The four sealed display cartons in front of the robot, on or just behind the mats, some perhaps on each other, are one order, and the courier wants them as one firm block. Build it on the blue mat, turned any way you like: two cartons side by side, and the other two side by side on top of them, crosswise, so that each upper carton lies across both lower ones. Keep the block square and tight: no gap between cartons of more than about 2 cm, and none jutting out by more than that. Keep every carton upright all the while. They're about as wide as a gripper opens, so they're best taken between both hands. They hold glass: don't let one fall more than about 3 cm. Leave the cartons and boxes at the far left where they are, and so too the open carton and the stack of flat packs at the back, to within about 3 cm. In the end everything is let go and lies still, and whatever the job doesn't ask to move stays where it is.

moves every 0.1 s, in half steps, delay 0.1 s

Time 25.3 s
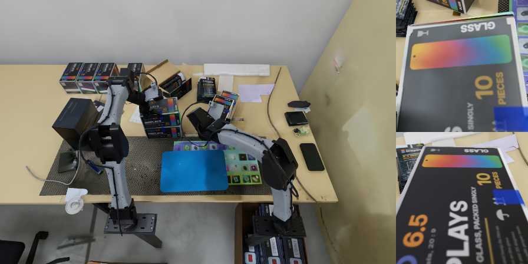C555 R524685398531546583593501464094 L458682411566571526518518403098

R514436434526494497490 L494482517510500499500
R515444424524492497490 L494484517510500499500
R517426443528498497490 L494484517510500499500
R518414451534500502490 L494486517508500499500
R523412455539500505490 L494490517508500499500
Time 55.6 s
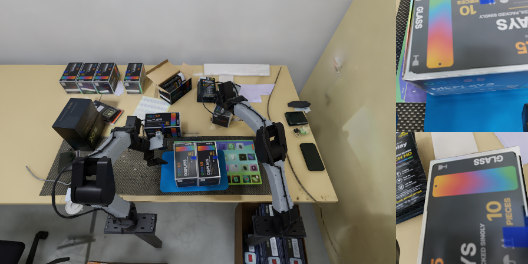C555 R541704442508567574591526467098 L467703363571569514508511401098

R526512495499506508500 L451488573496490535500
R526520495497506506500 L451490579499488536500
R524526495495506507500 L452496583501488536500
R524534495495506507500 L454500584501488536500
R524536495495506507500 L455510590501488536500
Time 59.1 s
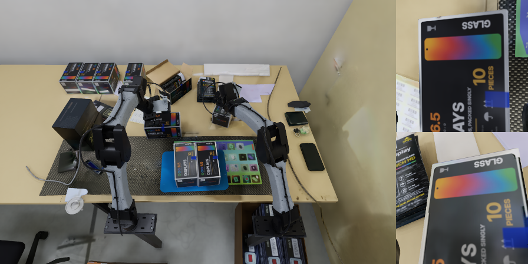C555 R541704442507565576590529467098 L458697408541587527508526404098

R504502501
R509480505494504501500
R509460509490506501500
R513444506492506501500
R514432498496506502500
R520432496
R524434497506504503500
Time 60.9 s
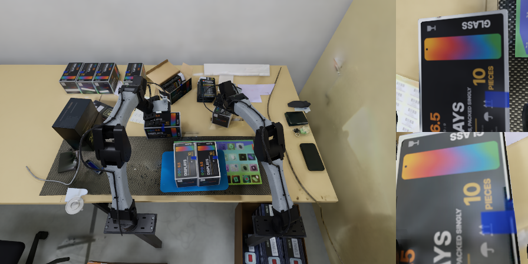C555 R544708439511576564590520462098 L458697408541587527508526404098

R502408516523502505500
R496428515519500504500
R496460513512500500500
R497492506
R498512500
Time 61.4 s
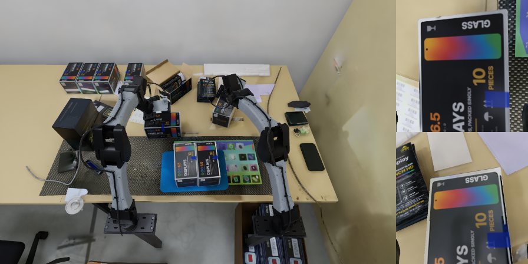C555 R545695441508569572589527463098 L458697408541587527508526404098

R500516498
R500514500
R500514500
R500514500
R500514500
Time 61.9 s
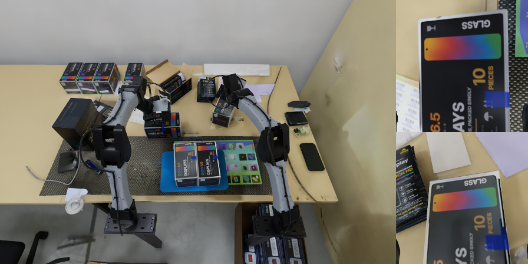C555 R546694441509569572589526463098 L458697408541587527508526404098

R500514500
R500514500
R500514500
R498536498498498500500
R497554494496498502500
R497556494
R497548494
R492532501503498508500
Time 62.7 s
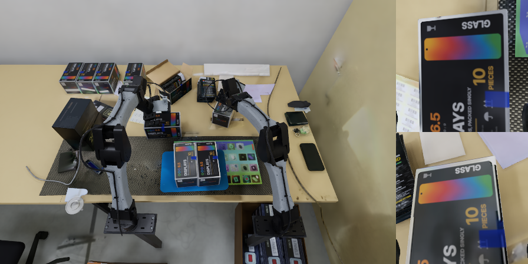C555 R546701441510570571589525463098 L458697408541587527508526404098

R492538499503498508500
R494536497501498508500
R492522499503498508500
R490514499503498508500
R490518497501498508500
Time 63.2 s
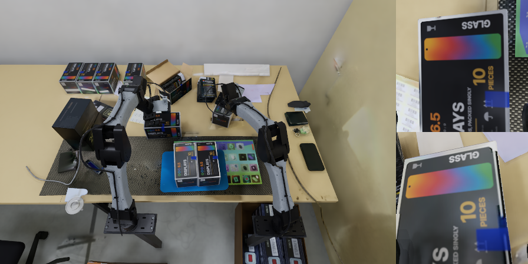C555 R546707441510569571589525463098 L458697408541587527508526404098

R491522495501498506500
R491524495499498506500
R491524495499498506500
R493518495499498506500
R493520495497498504500
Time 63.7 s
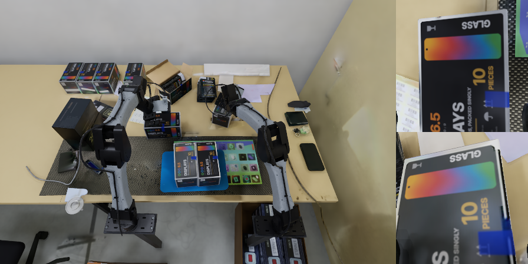C555 R546708442509568573589527463098 L458697408541587527508526404098

R495520493497498504500
R495518493497498504500
R495518493497498504500
R495520491495498505500
R495516493497498504500
R493508495
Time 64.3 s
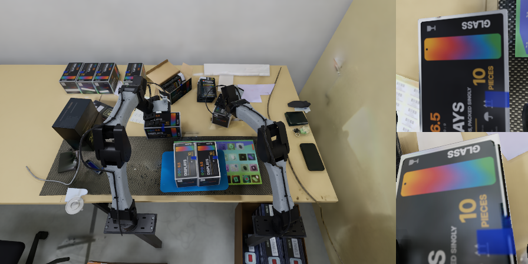C555 R546710441509568573589527464098 L458697408541587527508526404098

R495508495
R497506492
R499504492
R499504492
R499502492
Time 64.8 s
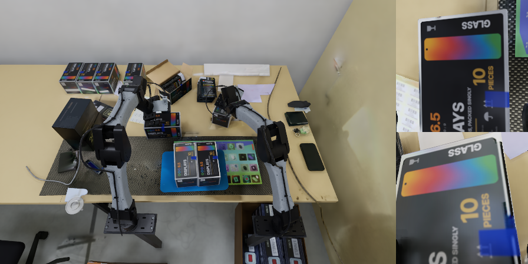C555 R545710442508568573588529463098 L458697408541587527508526404098

R499502494
R499502494
R499502494
R501502494
R501502494
R501502494
R501502494
R501502496
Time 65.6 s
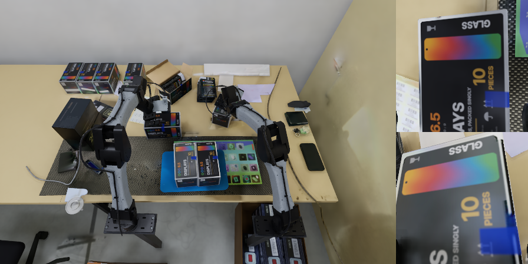C555 R545710442507568573588529464098 L458697408541587527508526404098

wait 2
R500494500500502502500
R496488500503502508500
R488486503503502508500
R483486508505502507500
R477488513504502503500
R470486516
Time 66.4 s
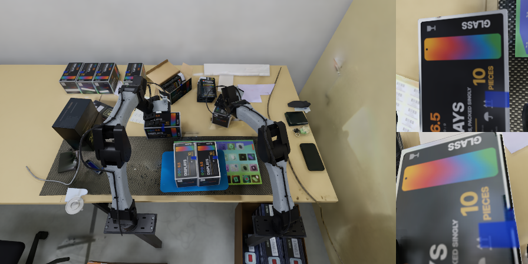C555 R545710441506569572588530463098 L458697408541587527508526404098

R468486518504502500500
R469492524506502497500
R479500529505504491500
R484504530504506487500
R484506530504506483500
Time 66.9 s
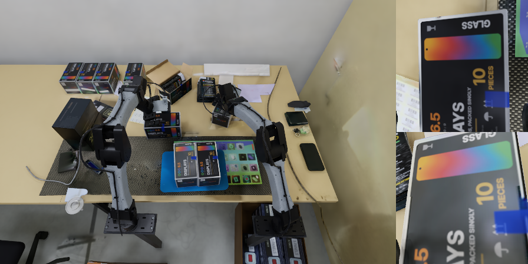C555 R541709440507572569589526463098 L458697408541587527508526404098

R483506528506504481500
R483510528506502481500
R485512528506500481500
R487514526505500479500
R491518523505500479500
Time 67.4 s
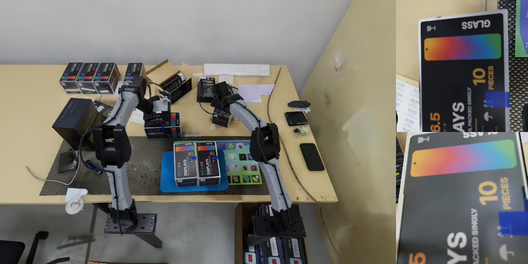C555 R541710440516575564591514462098 L458697408541587527508526404098

R491516523508502483500
R495516523508502481500
R497518523505502479500
R497514523508502483500
R497512523508502487500
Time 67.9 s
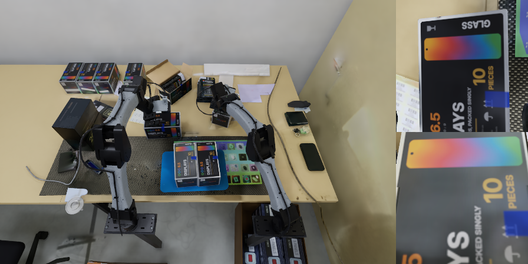C555 R541712440522575562593503463098 L458697408541587527508526404098

R497506521511504493500
R497506523511504493500
R497504525511504495500
R497504525511504495500
R497502523512504497500
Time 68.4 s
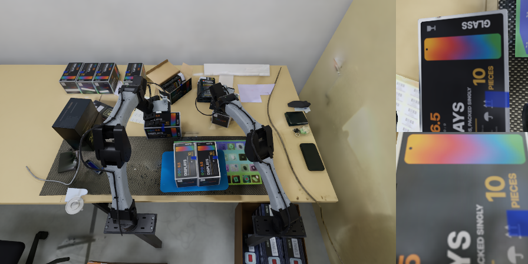C555 R541714440525574562593499463098 L458697408541587527508526404098

R496498517510502499500
R494492515510502501500
R494490513508500503500
R493492511506500503500
R493494509504500503500
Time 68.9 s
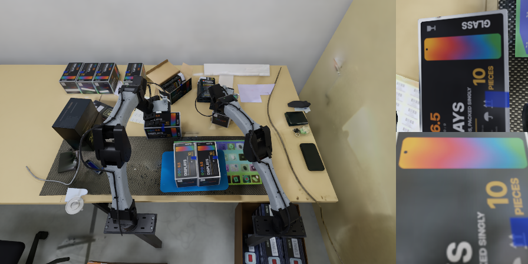C555 R541715442528572563592497462098 L458697408541587527508526404098

R493494507504500503500
R493494505
R492496503
R494496501
R494498501
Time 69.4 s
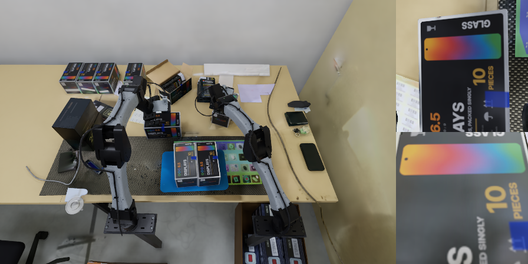C555 R541714443528571564592498462098 L458697408541587527508526404098

R494498501
R494498501
R496498499
R496500499
R498500496
R498500496
R498500496
hold
R498500496
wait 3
R500500498498498500460
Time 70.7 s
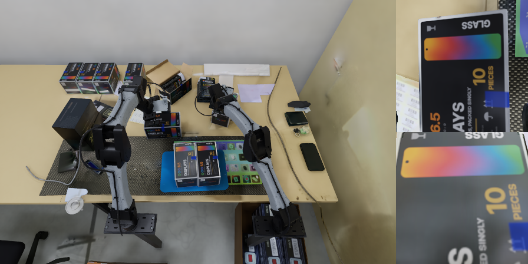C555 R541714443528571565592499462098 L458697408541587527508526404098

R500500498498498500460
R500500498498500500460
R500500498500500500460
R500500498500500500460
R502500498498500500460
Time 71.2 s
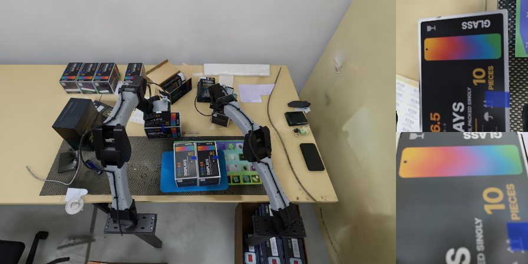C555 R541714443528571565592499462090 L458697408541587527508526404098

R500476498502500504490
R500452498507500505490
R500438498509500505490
R500422498511500507490
R500424498511500507490
R500424498511500507490
R500424500511500507490
R500424500513500506490
R500424500513500506490 L504506500
R502426500513500506490 L508512501498502498500
R508408485515498504490 L508526499494502499500
R519392473516498500490 L504540500490502499500
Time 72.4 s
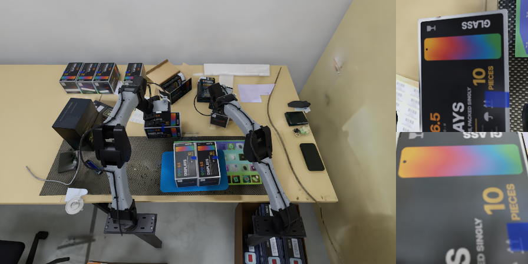C555 R538713440522574563594501466090 L458697408541587527508526404098

R526392483520500499490 L504536500490502499500
R523384487526490501490 L504532498492502499500
R520390481526478499490 L504526500494502499500
R516412484522476497490 L504518500
R510412483522468497490 L506514499
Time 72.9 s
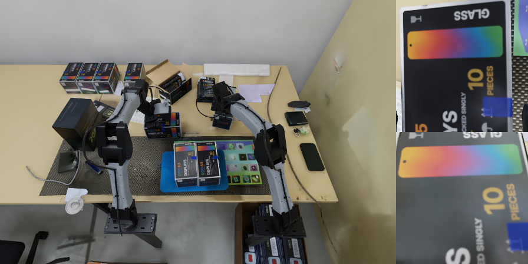C555 R540701428515576563597502474090 L458704409541588522508521403098

R502410486524460501490 L504508500
R504426498522468499490 L504504500
R499420492522464501490 L504506500
R495418489524460501490 L504506500
R501434496522468499490 L504504500
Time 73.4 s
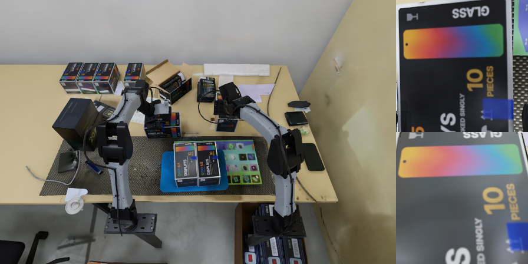C555 R538692417498577564600504497090 L458704409541589521508520402098

R499430488522464499490 L504506498
R494428485522460501490 L504506498
R499442494520468501490 L502504498
R494438487521464503490 L502504498
R489436479521458503490 L502504498
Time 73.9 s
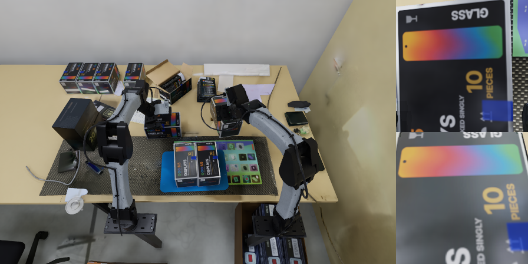C555 R536685406482576562598505521090 L458705408542588521508520402098

R495450489518466502490 L502504498
R487448479518462502490 L502504498
R480448472518456502490 L502504498
R484460482516464502490
R478458472514460502490
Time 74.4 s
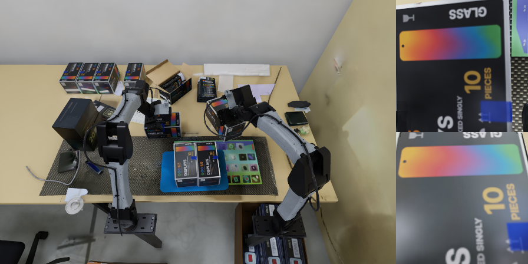C555 R534678396468575558590506542090 L458705408542588521508519402098

R469458466515454504490
R475468477515462504490
R469468466513456504490 L501500510
R460468457513452504490 L499498520504498501500
R462474471513458504490 L499496520
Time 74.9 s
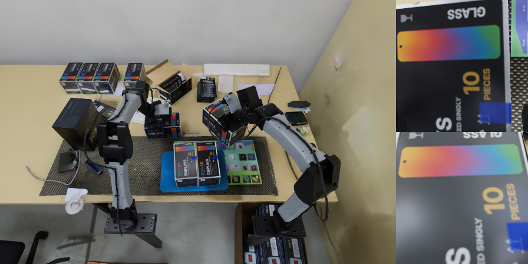C555 R531674387457575550580506560090 L458706408542589520507518402098

R455474459513454506490 L498488531508498501500
R452476452511448507490 L497484537510498501500
R462480467511458507490 L496484533508498501500
R454482457509454507490 L497486525508498501500
R450484452511448509490 L495486523506498501500
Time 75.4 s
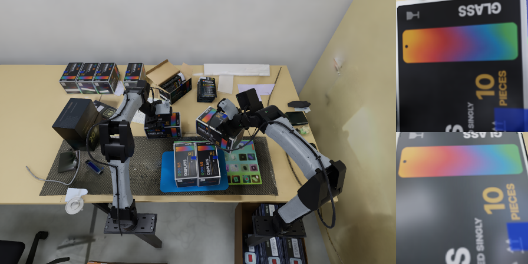C555 R526672376447575538563505577090 L459707411542589520507519402098

R455486465511456509490 L495486523508498501500
R450488456509452509490 L495490523506498501500
R447492448507448509490 L495494523506498501500
R455492461507456509490 L495494523506498501500
R450496452505452511490 L495496525506498501500
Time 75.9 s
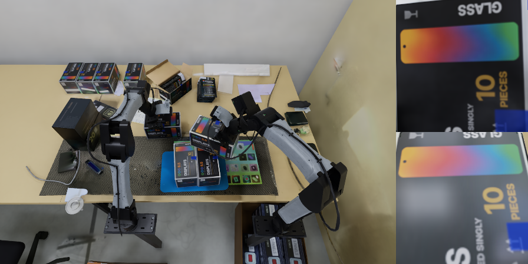C555 R519671365440576525543504590090 L459708411542589519507517402098

R445500446505448511490 L493502527506498501500
R455498459505456511490 L493500527506498501500
R449510450503452512490 L493504525506498503500
R447520446501448512490 L493506525506498503500
R455520459501456510490 L493506525506498503500
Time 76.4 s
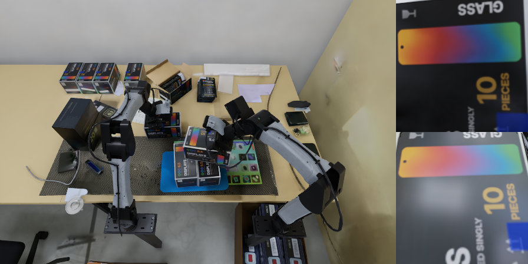C555 R513672355435575511520503598090 L459709411543589517507516402098

R453530460500460512490 L493510523500498502500
R456538467498468512490 L492512519496498502500
R456548471497470510490 L492514517492498503500
R455536475500474512490 L490512515494498503500
R456518487502478516490 L490508515496498502500
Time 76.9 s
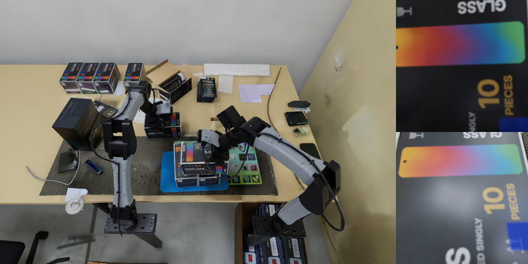C555 R509680345437577499503504600090 L459711411543589513507511401098

R460516499502482518490 L490502513496498502500
R466516504502486518490 L490494513496498502500
R468518506500488518490 L489490511496498502500
R470516506500488516490 L489490511496498502500
R470512504500488516490 L489490509498498502500
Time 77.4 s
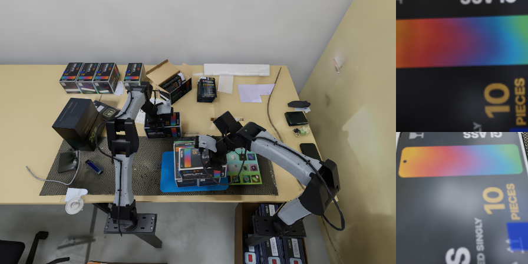C555 R507684343436577496499504600090 L460714412543590507507504400098

R470510504500488518490 L489490509496498502500
R470514502500490516490 L489490509
R474512501498490514490 L489490511
R478508501498490512490 L489488509
R480508501495490511490 L489488511
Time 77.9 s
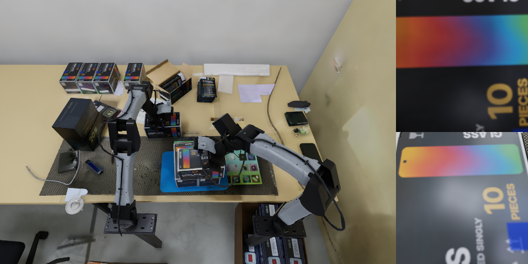C555 R505686344434575497498501600090 L460714412543590503507500400098

R480508501495492511490 L489488511
R480508501495492511490 L491488511
R480506501495492511490 L493490509
R482506500495492511490 L495492507
R484506502497492508490 L495496505
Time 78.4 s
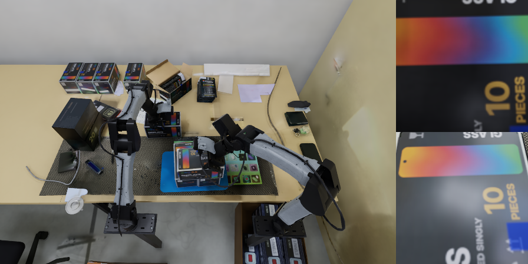C555 R505686343433574496497502600090 L460713412543590504507501400098

R486506504497494506490 L495496505
R493506505 L495496505
R497504504 L495496505
L496496502
L496496502
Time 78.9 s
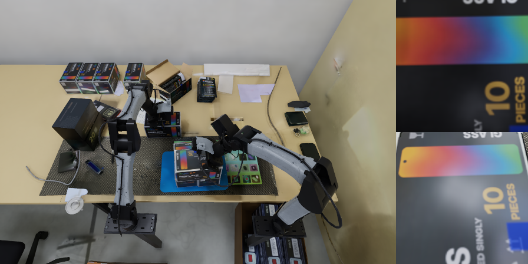C555 R503687343431572493493503600090 L459713413542591504507501400098

L498496500
hold
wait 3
R502498502500502500514 L498498498498500498460
R502498500500500498509 L498498500498500498460
R502500500500500498508 L498498502500500498460
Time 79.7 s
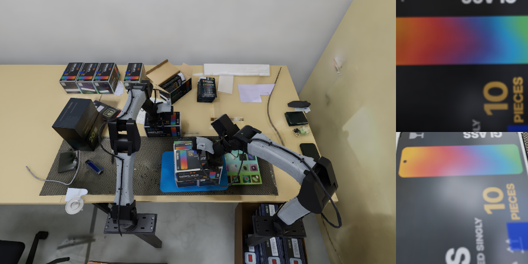C555 R502687343430571492492503600094 L459713413542591504507501400094

R506504503501504496500 L500498500500500498460
R510514503501506490500 L502498498498500498460
R512514502501506490500 L504498498
R512514502501506490500 L504474498504500498490
R512514502501506490500 L504450498510500497490
